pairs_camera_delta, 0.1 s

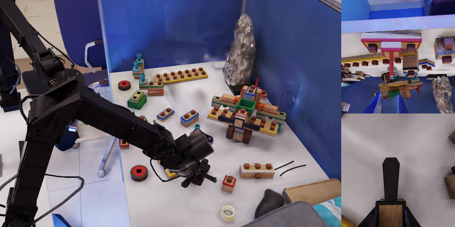R 71 167 912, 34 33 88, 81 37 -45, 31. L -196 10 1004, 71 49 51, -12 -62 77, 19. Camera 740, 0 -78 -63

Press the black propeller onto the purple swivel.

R: position x=+3 y=-4 z=+0 rotation rx=+1.0 ry=+0.3 rz=-1.1 grip=-31 | L: position x=+0 y=+0 z=+0 grip=+1
